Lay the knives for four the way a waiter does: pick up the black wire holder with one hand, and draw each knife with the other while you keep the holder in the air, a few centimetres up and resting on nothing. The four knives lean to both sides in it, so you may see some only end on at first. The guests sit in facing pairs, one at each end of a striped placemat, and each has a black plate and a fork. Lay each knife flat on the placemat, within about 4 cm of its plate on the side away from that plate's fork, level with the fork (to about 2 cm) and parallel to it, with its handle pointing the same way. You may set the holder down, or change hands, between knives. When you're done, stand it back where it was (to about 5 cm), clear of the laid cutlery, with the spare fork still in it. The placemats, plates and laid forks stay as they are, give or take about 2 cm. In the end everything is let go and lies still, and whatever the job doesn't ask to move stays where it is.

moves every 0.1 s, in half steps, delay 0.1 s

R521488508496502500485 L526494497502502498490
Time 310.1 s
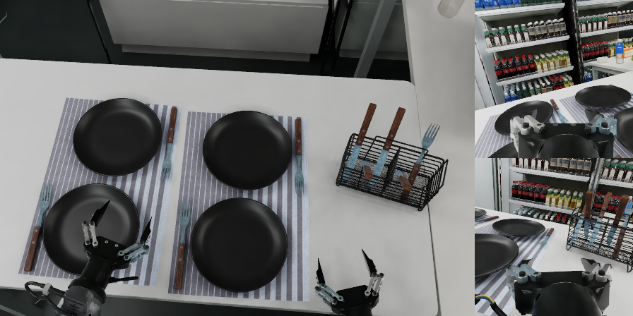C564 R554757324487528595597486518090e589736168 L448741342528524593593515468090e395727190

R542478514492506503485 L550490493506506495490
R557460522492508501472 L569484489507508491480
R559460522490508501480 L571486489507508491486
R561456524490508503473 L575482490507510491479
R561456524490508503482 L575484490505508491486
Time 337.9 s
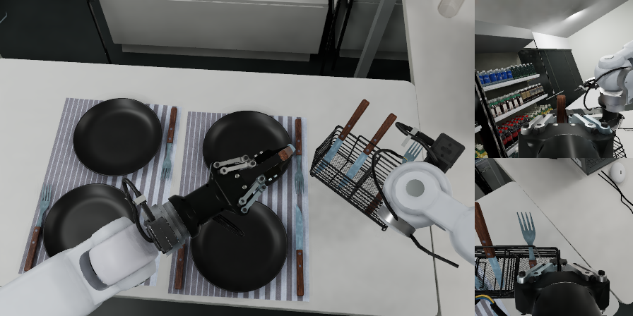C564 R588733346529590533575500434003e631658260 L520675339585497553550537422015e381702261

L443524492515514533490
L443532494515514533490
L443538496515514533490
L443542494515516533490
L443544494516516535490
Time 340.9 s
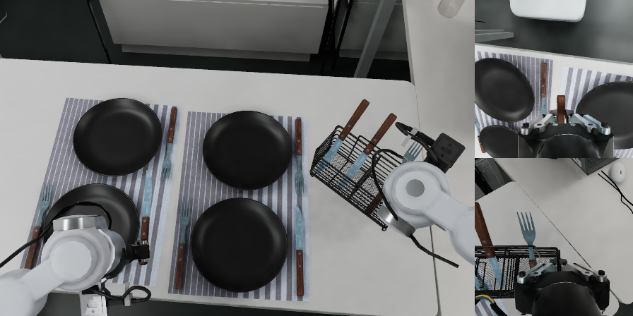C564 R588733346529590533575500434003e631658260 L453750323516592536402518497015e369686248

L489570487506514523490
L495548488503508514490
L501540490501504506490
L502538498e503500506
L502540496e503500506
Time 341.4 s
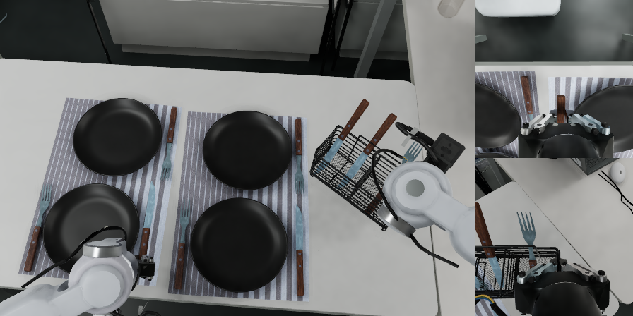C564 R588733346529590533575500434003e631658260 L450764321504591541400501507015e371691250

L496530500500500502490
L498526500
L500522500
L500520500
L500514502
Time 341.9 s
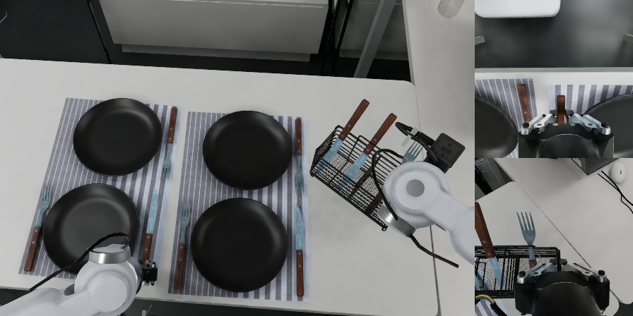C564 R588733346529590533575500434003e631658260 L450770321504591541400501507015e371691250

L500516500
L500516502
L500516500
L502510500
L500506500
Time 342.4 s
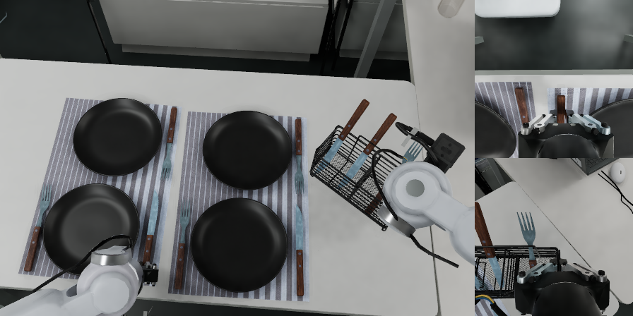C564 R588733346529590533575500434003e631658260 L450773321504591541400501507015e372692250

hold
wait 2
L500502502500500502514
L500500500500500500512
L500500500500500500510
hold
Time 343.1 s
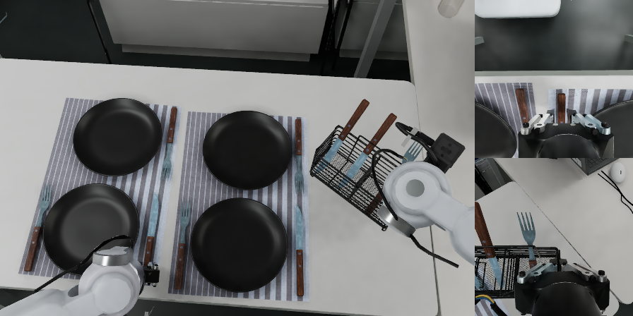C564 R588733346529590533575500434003e631658260 L451774321504591541400501507024e372693250

hold
hold
hold
L502472496
L501442492
L522422504508506495500
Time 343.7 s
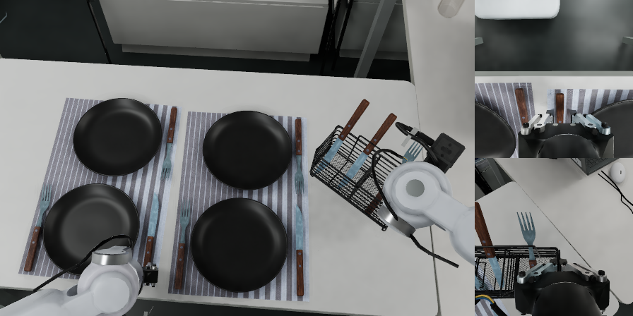C564 R588733346529590533575500434003e631658260 L450771320503592540400500506025e372692251

L540420516511510493500
L554440521513512493500
L561458530515512492500
L567470527515514490506
L565470530515514490506
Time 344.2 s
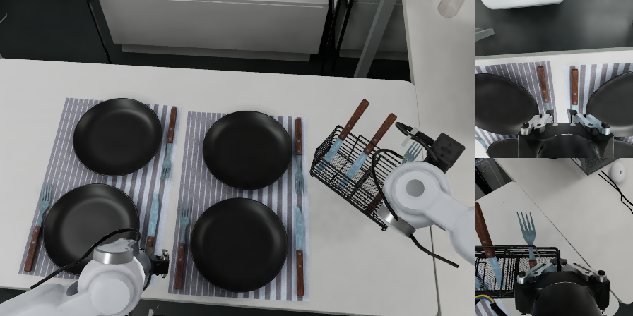C564 R588733346529590533575500434003e631658260 L461757325511586549401504515026e373692254

L563470528515512490505
L563470528515512490500
L563470528515512490500
L561470530515512490500
L561472530515512490500
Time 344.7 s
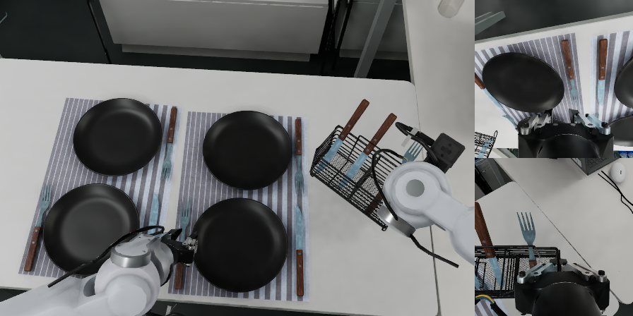C564 R588733346529590533575500434003e631658260 L476750333524578558404509527031e377696259

L561472530515512492500
L561472530515510492500e523508532
L561472530515510492500e523506532
L559474528515512492500
L561474528515512492500
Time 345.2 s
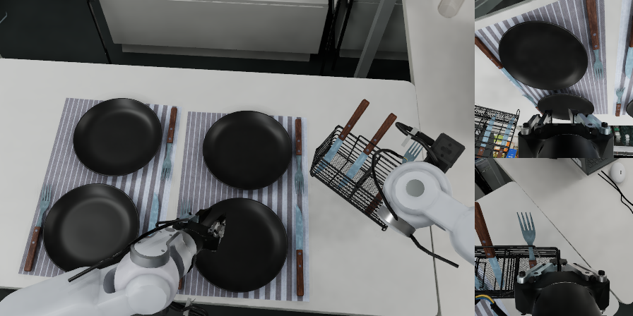C564 R588733346529590533575500434003e631658260 L491742341535566566408511537031e383699266

L559476528515510492500
L561474528515510492500
L559476528515510492500
L559474530515510492500
L559476528516508494500
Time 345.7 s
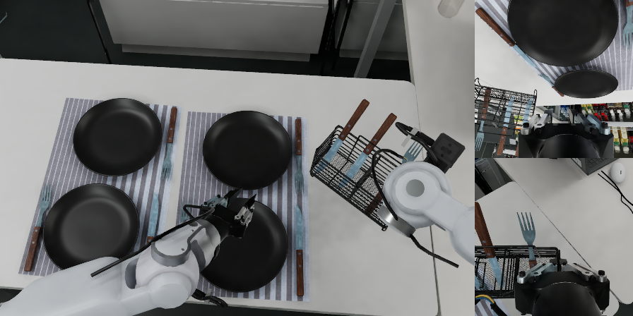C564 R588733346529590533575500434003e631658260 L506735349545553571413511547031e389703272

L559474530516508494500
L561474528515510492500
L557474530517508492500
L559476528518508494500
L561476528516508494500
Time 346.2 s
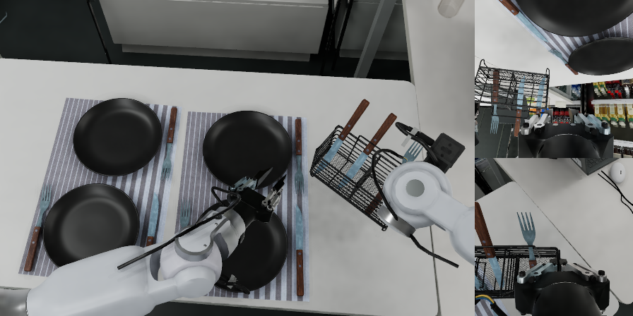C564 R588733346529590533575500434003e631658260 L521728356554539575417508555031e397706278

L559474530516508494500
L557476530518508494500
L557476530518508494500
L557478530516508494500
L536486519510504495500e527512511
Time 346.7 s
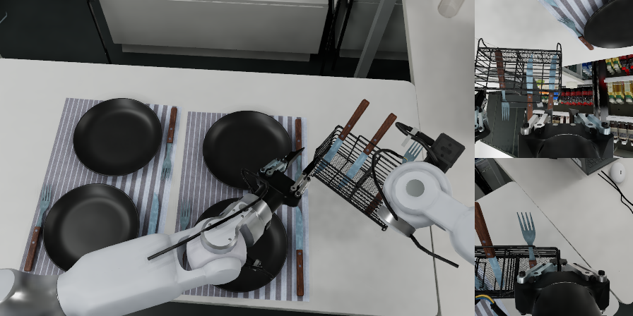C564 R588733346529590533575500434003e631658260 L536720364561524575422503562031e407708284

L530492517508502497500e525512508
L534490519508504497500
L536486519510504497500
L520492514506502497500
L517500512
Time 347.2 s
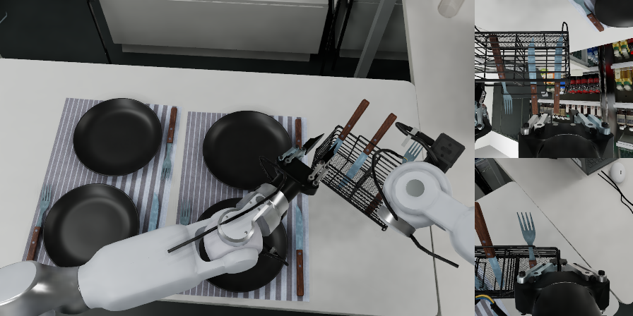C564 R588733346529590533575500434003e631658260 L545717368564516575424500565031e413710287

L516500515502502500500
L517498512
L513500511
L513498509502500498500
L513500509
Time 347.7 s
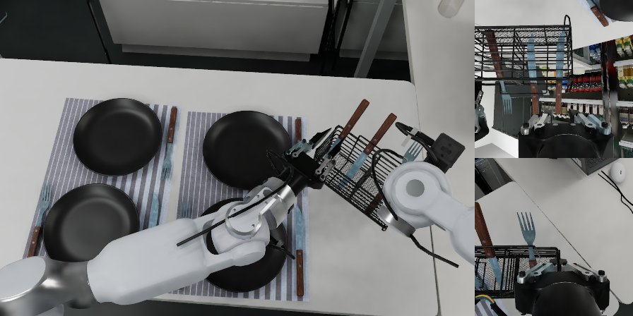C564 R588733346529590533575500434003e631658260 L548717371565514575424500565031e416710289

L513502509
L511502507500502500500
L506500503
hold
hold
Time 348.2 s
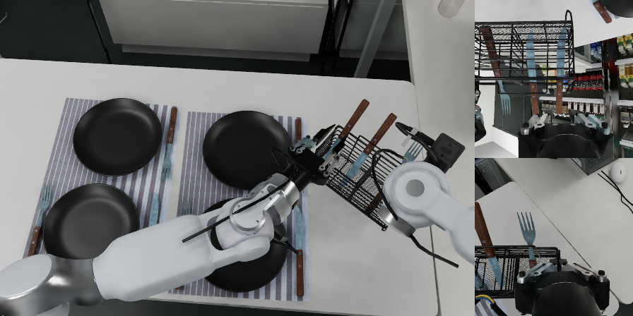C564 R588733346529590533575500434003e631658260 L550717373565513575425500566031e419710290

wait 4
L516502519
L532506535
L539508548
L537512553
L531510545
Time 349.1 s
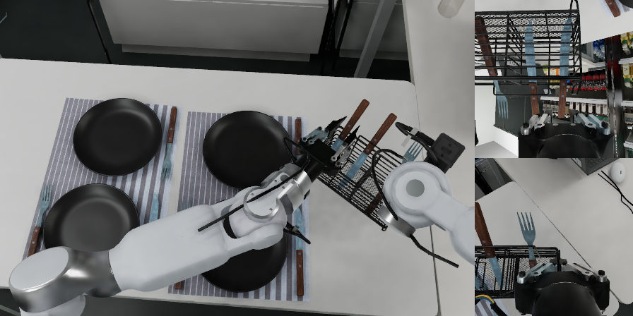C564 R588733346529590533575500434003e631658260 L557718379566513574425500566031e425709293

L524508536
L510506519500500502470
L501502508500500502470
L496502502500500502480
L496502502498500500487
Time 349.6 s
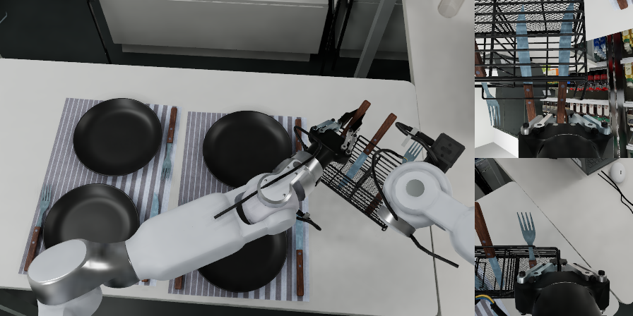C564 R588733346529590533575500434003e631658260 L561718385566513574425500566015e432709295

L496502502498500500487
L496502502500498500487
L503484510
L510466515
L525430528
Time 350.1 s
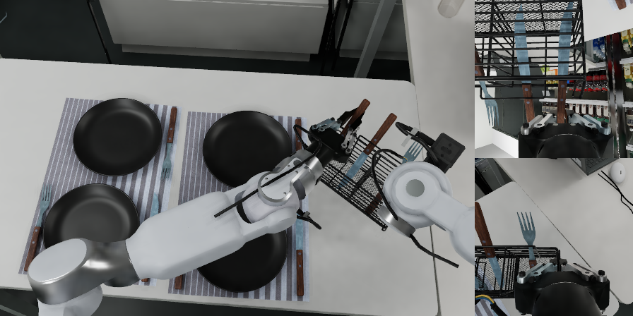C564 R588733346529590533575500434003e631658260 L561717386565514574425500566015e433707296

L536408539
L538390540
L532390539
L520400524
L509410509e510446519
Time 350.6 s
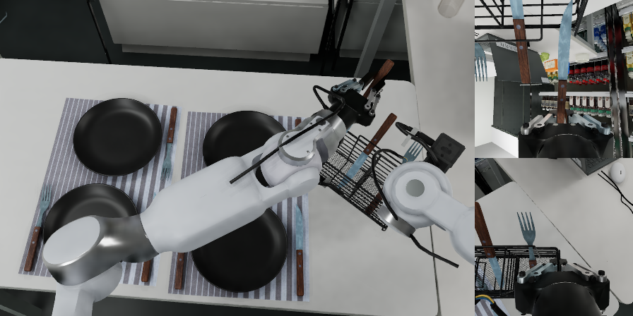C564 R588733346529590533575500434003e631658260 L569695394565514574425500566015e441697302

L502450502e499466512
L502478500
hold
hold
hold
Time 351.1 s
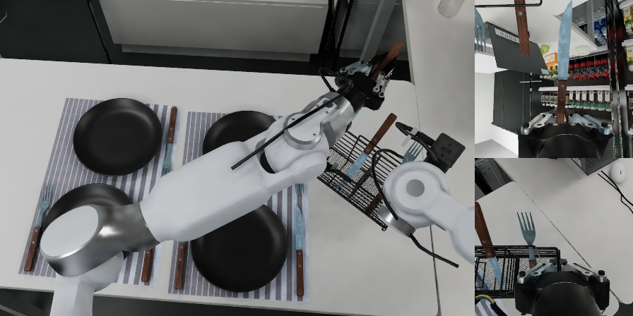C564 R588733346529590533575500434003e631658260 L569686395565513575425500566015e442691304

L478484502494498503490
L454464505488494505490
L429430513486488503490
L423420512484488504490
L427444511486490505490e462442506
L429468513488490505490e458444502
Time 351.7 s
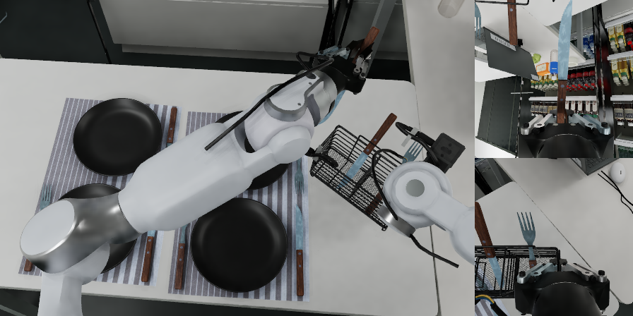C564 R588733346529590533575500434003e631658260 L555677396559526576420504560015e437685305

L431506511489490507490
L435522509486490505490
L439534508486490505490e463480494
L440536508488490505490e461472494
L441538510489490507490
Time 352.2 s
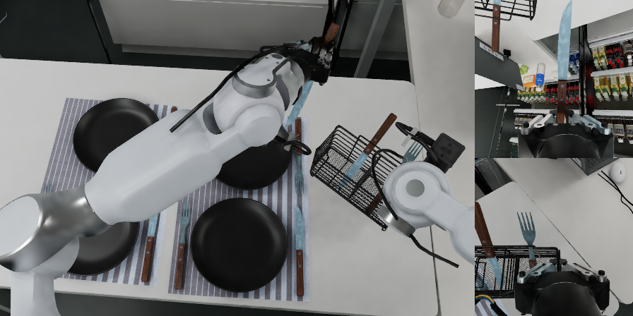C564 R588733346529590533575500434003e631658260 L539681399550539577415507552015e428678305

L442542508488492505490
L443540510488492505490
L441546510486490505490e467476491
L443542510486490505490e467468491
L435540513489490507490
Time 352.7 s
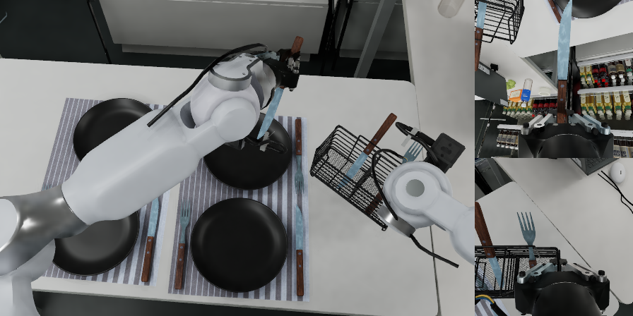C564 R588733346529590533575500434003e631658260 L525692400542550576411509544015e420675303

L437542512488490505490
L439544510488490505490
L439548510488490505490e475476490
L439546510486490505490e475468490
L437542514489490507490
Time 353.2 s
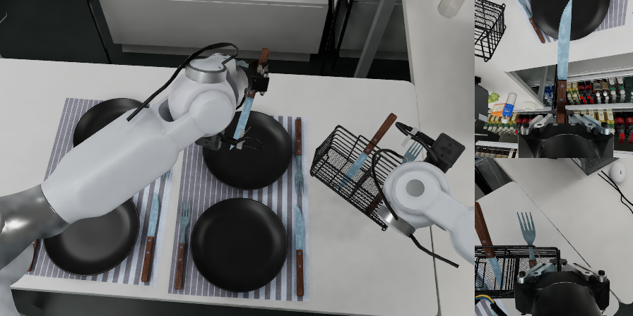C564 R588733346529590533575500434003e631658260 L510703402534560573407509536015e414672300

L439544514488490505490
L443550510486490505490
L443554510486490505490e489480495
L449556509486490505490e494476497
L447556511489490507490
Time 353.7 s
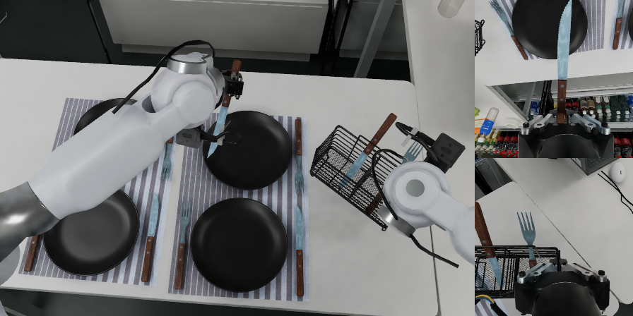C564 R588733346529590533575500434003e631658260 L497716404525569567404508528015e412669299

L455560509486490505490
L460566506486490505490
L467566507486490505490e515492507
L472568505486492505490e519488508
L469564509489490507490
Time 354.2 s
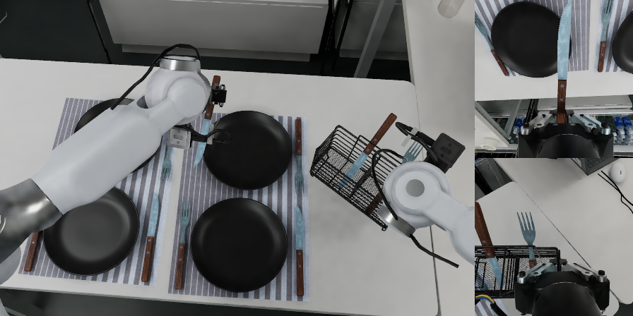C564 R588733346529590533575500434003e631658260 L487732405517578560402506519015e413669300

L469566507488490505490
L472570505486492505490
L470570505486490505490e527502511
L472568505488490505490e531500511
L469564507489490507490
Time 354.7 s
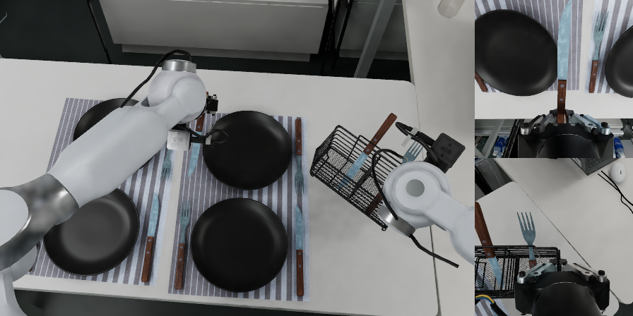C564 R588733346529590533575500434003e631658260 L480748406508585552401503511015e419671302

L471566507488492505490
L478566504490494503490
L484544504496496502490
L492536503e517498504
L500534504e519494506
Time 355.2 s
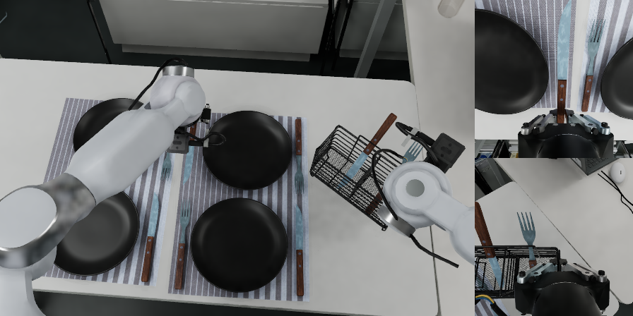C564 R588733346529590533575500434003e631658260 L474763407503589546400501505015e425675304

L496536502498500502490
L498528502
L500524500
L500518502
L502516502
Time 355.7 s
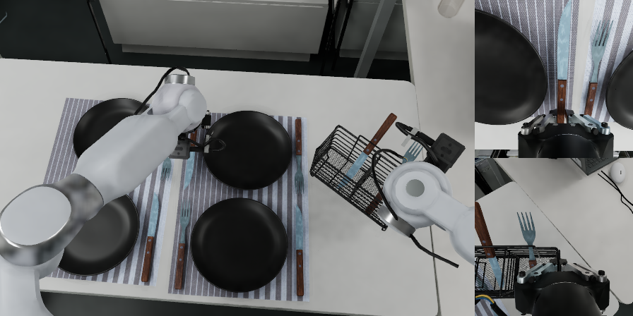C564 R588733346529590533575500434003e631658260 L474770407503589545400500505015e428675305

L502512502e510492503
L502512502e513490505
L498510504
L500510504
L502506502
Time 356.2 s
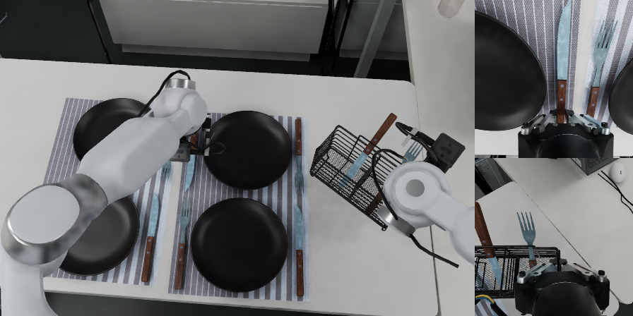C564 R588733346529590533575500434003e631658260 L474773407503589545400500505015e429675305

hold
hold
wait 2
L502498502500500500514
L502500500500500500512
L502500500500500500510
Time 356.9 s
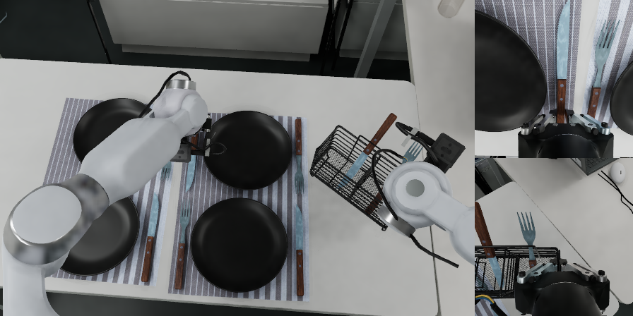C564 R588733346529590533575500434003e631658260 L474774407503589546400500505019e430675305

hold
hold
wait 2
L499472494
L501442488
L520412482512506495500
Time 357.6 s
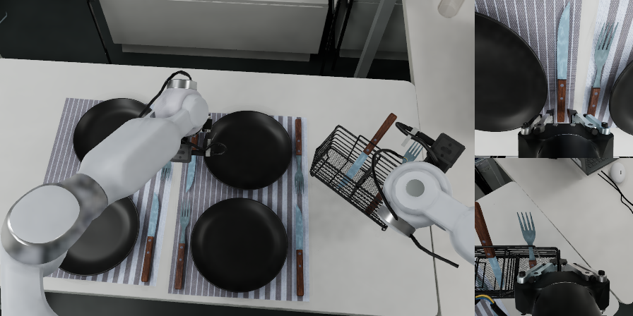C564 R588733346529590533575500434003e631658260 L474771406502589545400500505025e428674305

L540404474521512492500
L558420460527518489500
L570432457531522487500
L572442453529522485506
L572440455529522485506
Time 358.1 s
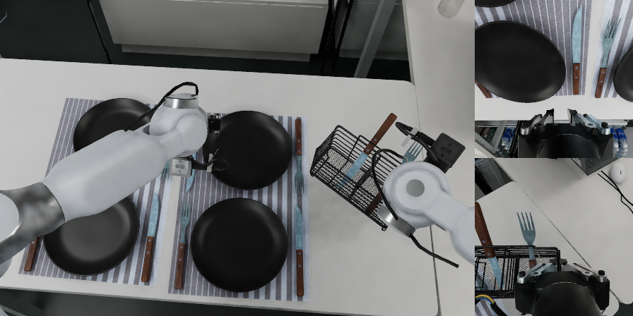C564 R588733346529590533575500434003e631658260 L484751401515576563402505517026e412665300

L572438457531522487506
L570438457533522487500
L572438455531520487500
L572436453531520487500
L577430450531520487500
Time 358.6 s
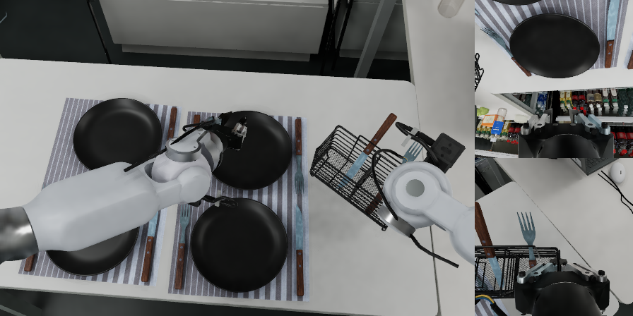C564 R588733346529590533575500434003e631658260 L502734392535552578407509536032e404664295

L577430448529520487500
L581428450527520489500
L580428452527518489500
L578432454525516489500e511516507
L574438452523514492500e515518509
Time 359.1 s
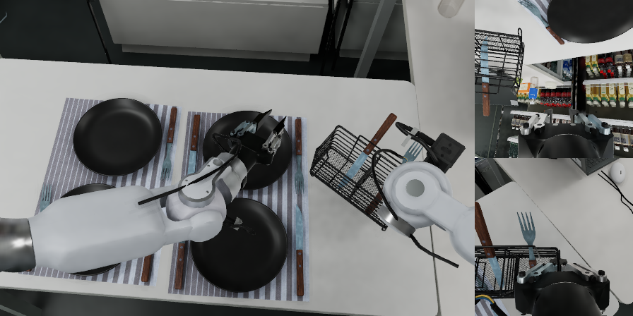C564 R588733346529590533575500434003e631658260 L522716381552526581415506553032e404665295

L564450459519512490500
L563458464517512492500
L557474466516510494500
L563484464516512494500
L559514464512510495500
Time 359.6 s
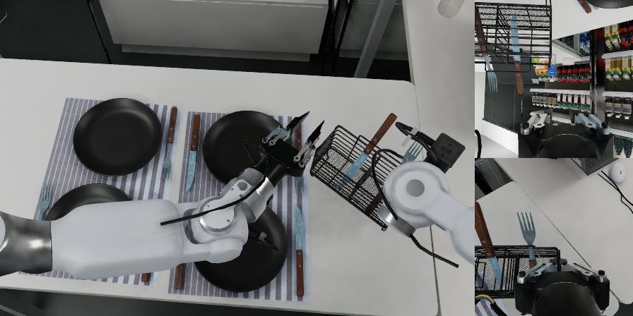C564 R588733346529590533575500434003e631658260 L538704372562508578421502562032e410668298

L553534469510506495500
L550546473508504497500
L548546473506504499500
L529530485e522540504
L525526489e518540502
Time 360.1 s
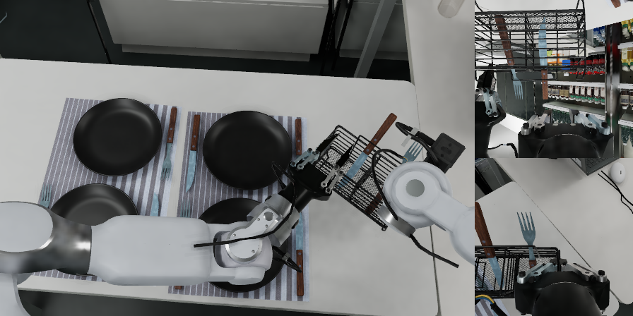C564 R588733346529590533575500434003e631658260 L551711364566500575425499566032e420675302

L525522493502500498500
L529522489
L517518492
L516512500502500500500
L517508508e512522499
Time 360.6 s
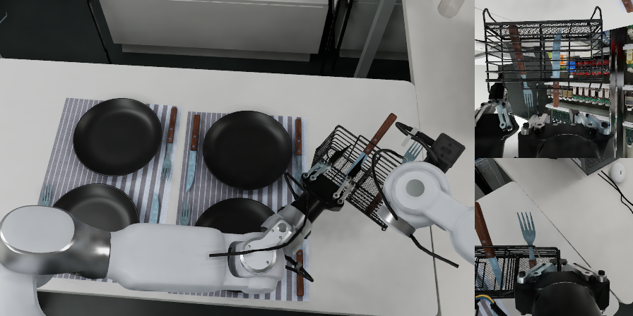C564 R588733346529590533575500434003e631658260 L557716362567499575425499567032e425682303

L513508511e510522499
L511504511
L513502509
L513502509
L511504509
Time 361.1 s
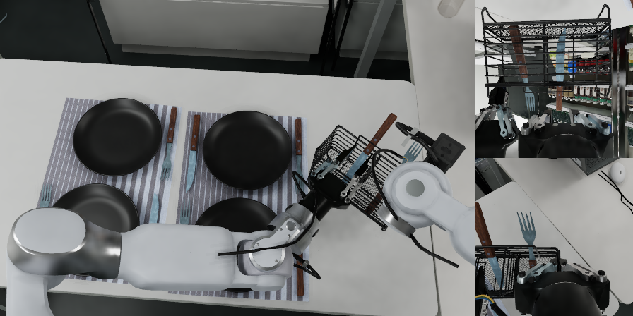C564 R588733346529590533575500434003e631658260 L561717363567498574425499567032e428685303

L507502505
Le500512498
Le498510496
L498500504
L494500505
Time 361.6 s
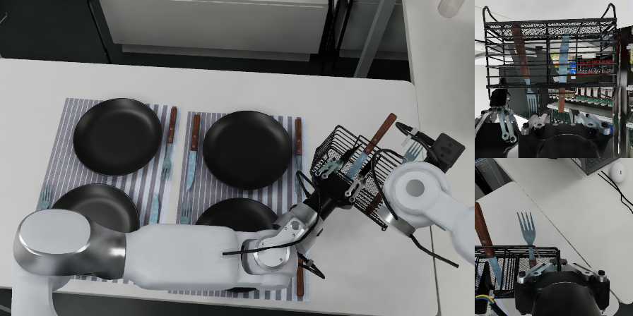C564 R588733346529590533575500434003e631658260 L562718363567498574426499567032e429686303

L494500505
L496500502
hold
hold
L516500519
L532500535502500498500
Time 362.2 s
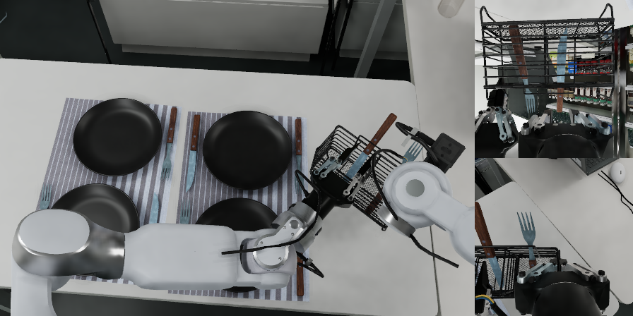C564 R588733346529590533575500434003e631658260 L562718364567498575425499567032e429686303

L541498548
L543502552
L535498547
L526500536e528520499
L512500519500500500469e512518497
